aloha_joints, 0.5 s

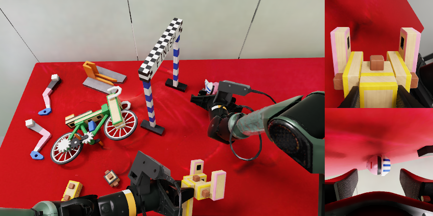R joints 34 125 -53 51 -44 -11, 460 -160 48, 85 -7 -52, 19 97 17, 69. L joints -67 90 -21 2 -39 -45, 128 -34 145, 24 -85 -47, -56 -51 65, 31. Camera 13 -3 693, 52 3 -85, -1 -100 -4
[-1.173, 1.577, -0.362, 0.031, -0.680, -0.788, 0.31, 0.589, 2.189, -0.933, 0.890, -0.774, -0.195, 0.69]

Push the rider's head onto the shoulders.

[-1.173, 1.577, -0.362, 0.031, -0.680, -0.788, 0.00, 0.527, 2.295, -1.058, 0.820, -0.744, -0.176, 0.70]
